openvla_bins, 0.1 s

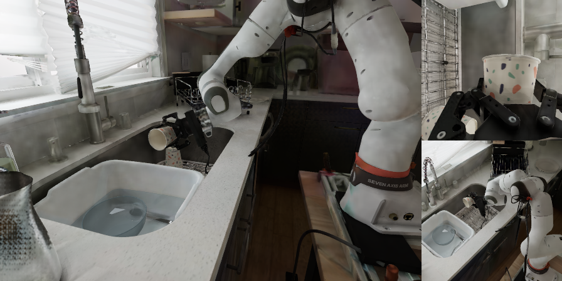R -203 -11 894, -92 38 10, -40 -90 -20, 79. Camera 305, 0 -93 -37

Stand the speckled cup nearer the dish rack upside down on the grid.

125 134 129 134 128 125 239
